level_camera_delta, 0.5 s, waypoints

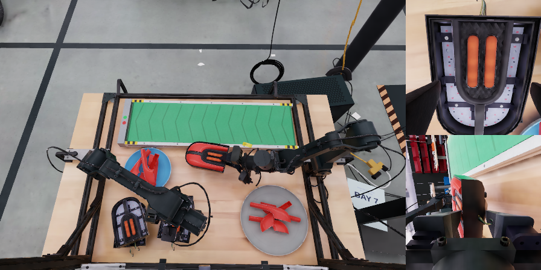R 84 932 310, -88 41 22, 40 91 -10, 41. L -98 900 81, -4 99 -10, -99 -3 16, 79. Camera 1034, 0 91 41, 100 0 0

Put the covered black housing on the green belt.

R557501530499542500459 L500500500500500500501
